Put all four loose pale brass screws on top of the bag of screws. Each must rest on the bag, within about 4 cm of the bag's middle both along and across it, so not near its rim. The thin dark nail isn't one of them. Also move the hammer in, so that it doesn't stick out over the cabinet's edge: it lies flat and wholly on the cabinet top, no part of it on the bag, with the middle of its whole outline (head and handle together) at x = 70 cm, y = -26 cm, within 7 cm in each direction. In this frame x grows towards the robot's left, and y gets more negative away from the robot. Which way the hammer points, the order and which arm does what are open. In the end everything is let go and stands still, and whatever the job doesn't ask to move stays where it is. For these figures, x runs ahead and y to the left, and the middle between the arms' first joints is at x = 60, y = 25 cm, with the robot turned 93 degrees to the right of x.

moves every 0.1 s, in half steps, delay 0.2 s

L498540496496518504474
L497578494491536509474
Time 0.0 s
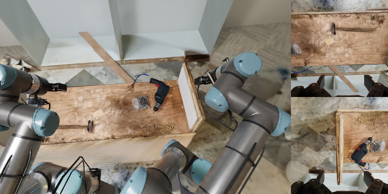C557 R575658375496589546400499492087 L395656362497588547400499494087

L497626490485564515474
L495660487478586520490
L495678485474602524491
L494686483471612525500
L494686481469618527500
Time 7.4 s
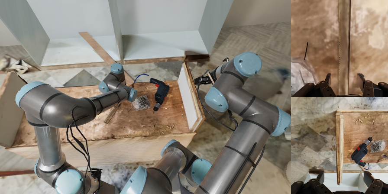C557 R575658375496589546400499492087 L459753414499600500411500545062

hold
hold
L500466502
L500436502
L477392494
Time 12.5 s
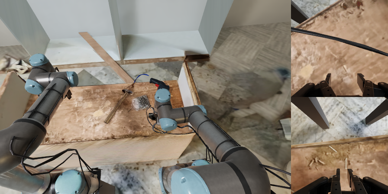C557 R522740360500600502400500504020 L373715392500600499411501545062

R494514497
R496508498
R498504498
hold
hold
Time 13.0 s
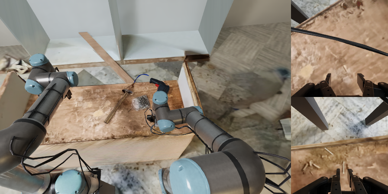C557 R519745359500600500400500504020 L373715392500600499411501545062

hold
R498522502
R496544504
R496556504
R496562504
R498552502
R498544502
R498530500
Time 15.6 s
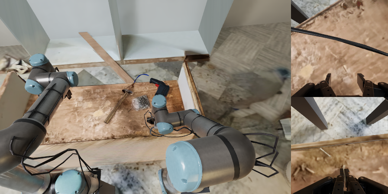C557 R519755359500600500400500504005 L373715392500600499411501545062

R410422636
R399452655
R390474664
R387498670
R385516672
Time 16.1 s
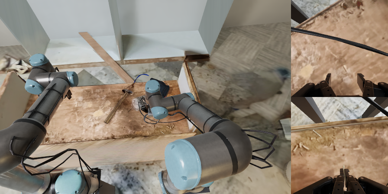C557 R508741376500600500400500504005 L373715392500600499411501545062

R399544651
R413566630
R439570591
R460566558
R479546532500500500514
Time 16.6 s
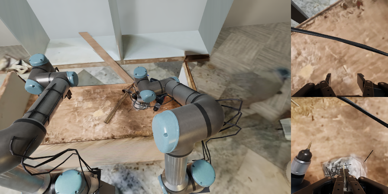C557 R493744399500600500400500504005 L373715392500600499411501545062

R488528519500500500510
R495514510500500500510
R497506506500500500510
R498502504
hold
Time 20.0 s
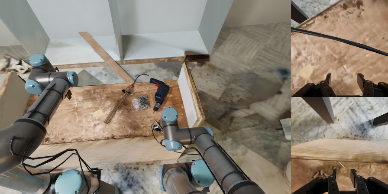C557 R528745347498599514401500487035 L373715392500600499411501545062

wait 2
R505514507484478496500
R511526513469456493500
R511540515471456493500
R509548513477464494500
R505550509484478496500
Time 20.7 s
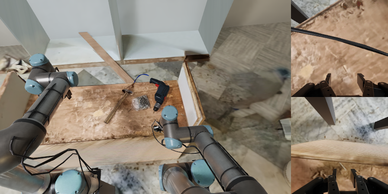C557 R529747347499600508402500480035 L373715392500600499411501545062

R503546506492488497500
R502538504496496500500
R502530502
R502520500
R500512500
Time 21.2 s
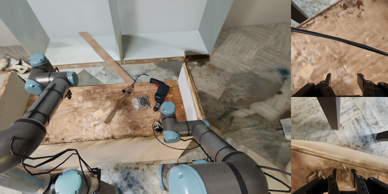C557 R530753349500600500405500468035 L373715392500600499411501545062

R500506500
hold
hold
hold
hold
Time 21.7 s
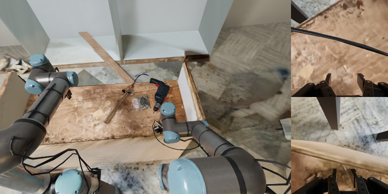C557 R530756349500600500405500468035 L373715392500600499411501545062

R500502500500500500465
R500502502500500500465
R500502502500500500465
hold
R500500502500500500476
R500500502500500500490
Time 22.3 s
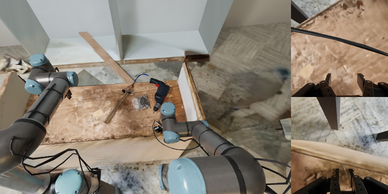C557 R530756349500600500405500468017 L373715392500600499411501545062

hold
hold
R495472512
R492444521
R471418553
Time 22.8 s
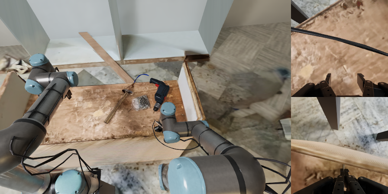C557 R530756349500600500405500468003 L373715392500600499411501545062

R452400582
R429408610
R413420630
R398442643
R389460650
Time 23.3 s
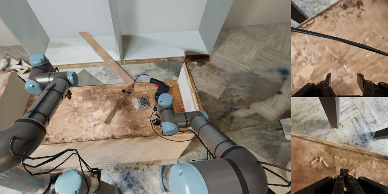C557 R525745358500600500405500468003 L373715392500600499411501545062

R383476653
R380490655
R380506655
R380518655
R397542633
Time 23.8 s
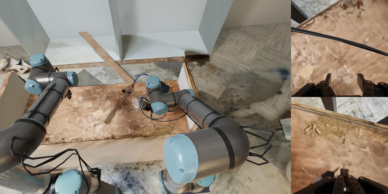C557 R509739380500600500405500468003 L373715392500600499411501545062

R413560612
R439564574
R461560546
R477542526500500500514
R487526515500500500510
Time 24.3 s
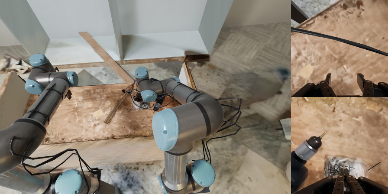C557 R495746399500600499405500468003 L373715392500600499411501545062

R493514509500500500510
R495506506502500500510
R498502504
hold
hold
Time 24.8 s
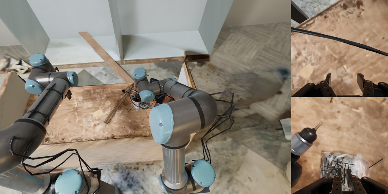C557 R493750401500600499405500468015 L373715392500600499411501545062

hold
hold
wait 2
R515470495500494500506
R531442491500490500506
R566416480498472500506
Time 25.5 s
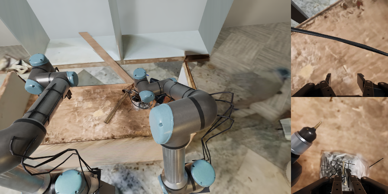C557 R493750402500600500405500468013 L373715392500600499411501545062

R599400473500456500506
R626396466500440500500
R645398460500426500500
R659416457500420500500
R669432456500414500500
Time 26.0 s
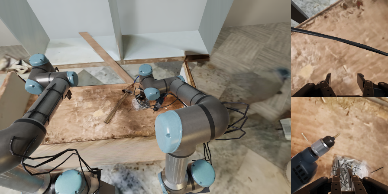C557 R501740399500600500410500456019 L373715392500600499411501545062

R666484462500416500500
R660530467500418500500
R631568479500434500500
R602594488500450500500
R571590493500468500500
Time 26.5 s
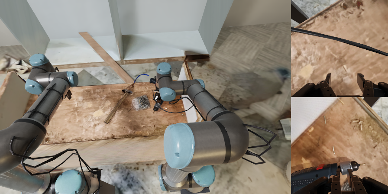C557 R527732393500600500439500421019 L373715392500600499411501545062

R549584497500482500500
R528560499500490500500
R516538500
R510522501
R506510501
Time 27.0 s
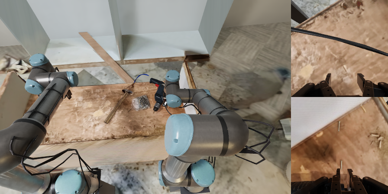C557 R538744392500600500454500411019 L373715392500600499411501545062

R504506500
hold
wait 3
R500522500
R500542502
R500552502
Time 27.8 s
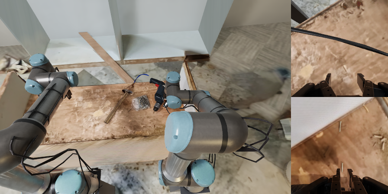C557 R539746392500600500454500411019 L373715392500600499411501545062

R500558502
R500550500
R500542500
R500528500
R500516500
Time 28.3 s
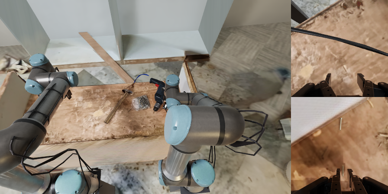C557 R539753392500600500454500411019 L373715392500600499411501545062

R500508500
hold
hold
hold
hold
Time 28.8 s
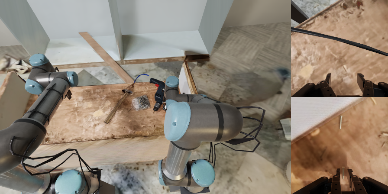C557 R539756392500600500454500411019 L373715392500600499411501545062

R498502500500500500481
R498502502500500500480
R498502502500500500481
hold
R498500502500500500491
R498500500500500500495
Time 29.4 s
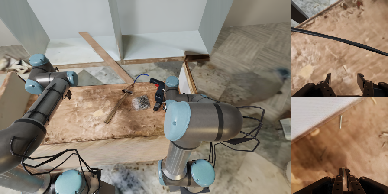C557 R539756392500600500454500411009 L373715392500600499411501545062

R498500500500500500495
R498466500500500500495
R498434500
R488384503
R477346508
R434350520
R397366530
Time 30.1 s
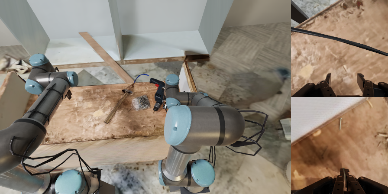C557 R538750392500600500454500411005 L373715392500600499411501545062

R359422541
R335474548
R322524551
R318558553
R333578548
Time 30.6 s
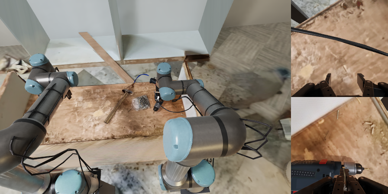C557 R525734396500600500454500411005 L373715392500600499411501545062

R349590544
R390582532
R426572521
R457550512500500500514
R475530508500500500510
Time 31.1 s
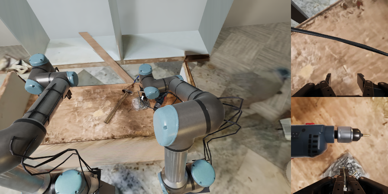C557 R500745404500600500454500411005 L373715392500600499411501545062

R485516505500500500510
R492506503500500500510
R496502502
hold
hold
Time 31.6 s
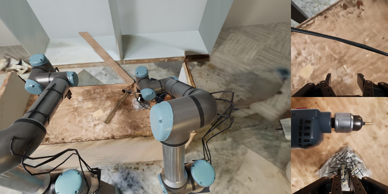C557 R495750405500600500454500411015 L373715392500600499411501545062

hold
R511468495500498496516
R521436490499496492516
R559416468496488480516
R595404451493480467516
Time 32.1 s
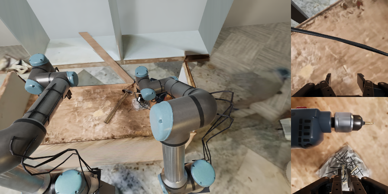C557 R496749405501600499454500411015 L373715392500600499411501545062

R629414432488472455506
R652426420487466445500
R667444412484462438500
R675456411484460434500
R681476413483458432500
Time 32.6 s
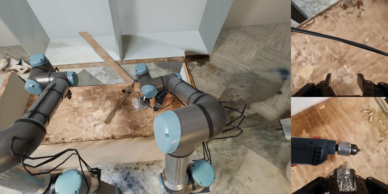C557 R510738398519598497464503407031 L373715392500600499411501545062

R685490418483458432500
R684518427482460434500
R683540437484462436500
R663558456487470448500
R642572468490476461500
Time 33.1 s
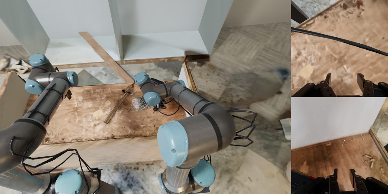C557 R537735385552586496487504401031 L373715392500600499411501545062

R610570481492484475500
R586564488495490485500
R555544491497496492500
R535528495
R518516496
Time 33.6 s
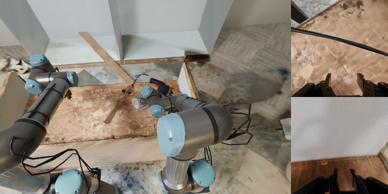C557 R556745381567574499499500400031 L373715392500600499411501545062

R510508497
R506504499
R504502498
hold
hold
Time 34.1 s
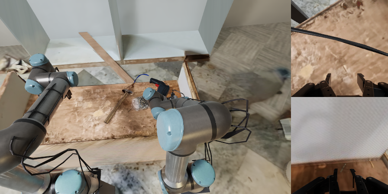C557 R560747380568573499499500400031 L373715392500600499411501545062

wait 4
R515514495500496500500
R529528493502492500500
R537538492502494500500
R541542492
R535536493
R528530497
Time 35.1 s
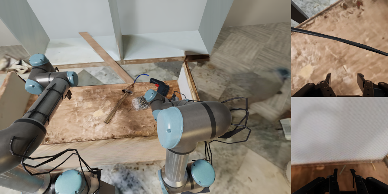C557 R563750380568573501501500400031 L373715392500600499411501545062

R518520498
R512512499
R506506501
R502504500
hold
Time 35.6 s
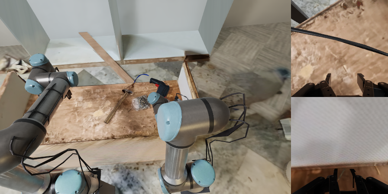C557 R566754379568573502502500400031 L373715392500600499411501545062

hold
hold
hold
R500500500500500500470
R498500500500500500470
R498500500500500500470
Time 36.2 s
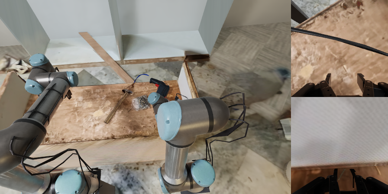C557 R567754379568573502502500400031 L373715392500600499411501545062

hold
R498500500500500500480
R498500500500500500494
hold
hold
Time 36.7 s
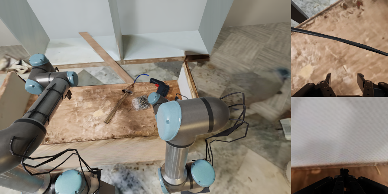C557 R567754379568573501502500400003 L373715392500600499411501545062

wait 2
R478476500
R456452500
R419420504
R389396509
R361388521
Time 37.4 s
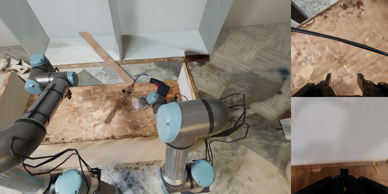C557 R564753379569573501502500400003 L373715392500600499411501545062

R344388531
R331402548
R323416561
R320438575
R319458587
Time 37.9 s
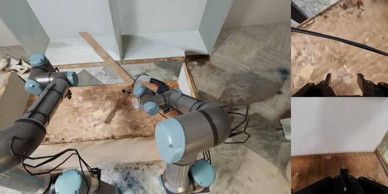C557 R544737383568573502502500400003 L373715392500600499411501545062

R320480595
R321496601
R325524604
R329546602
R361578583
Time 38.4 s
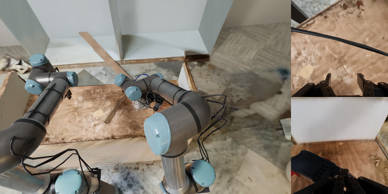C557 R517731396568573502502500400003 L373715392500600499411501545062

R393602566
R432598542
R459588524
R479560512500500500514
R487538507500500500510
